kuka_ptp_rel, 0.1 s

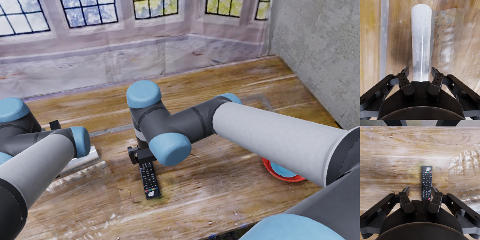R joints -169 -72 106 -123 -90 -168, 518 -12 108, -1 -1 -100, 1 100 -1, 64. L joints -186 -58 97 -130 -90 72, 642 314 33, 1 0 -100, -98 -20 -1, 66. Camera 110 30 793, 61 -18 -77, -29 -96 0

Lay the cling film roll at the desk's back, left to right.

R: PTP_REL {A1 -1.51, A2 -1.62, A3 0.71, A4 0.89, A5 -0.01, A6 -1.50}
R: GRIP(63.8)
